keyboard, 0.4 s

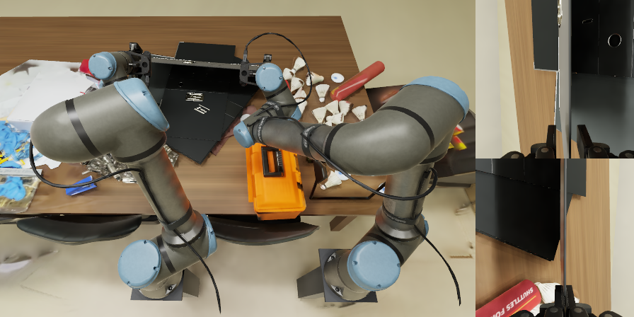R 98 783 813, 3 64 77, 8 -77 64, 3. L -379 777 867, 10 64 76, -8 77 -64, 22. Camera 993, -1 88 48, 100 1 0

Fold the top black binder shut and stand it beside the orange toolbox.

R> x3 L> d51 f3 s3 q2 j2
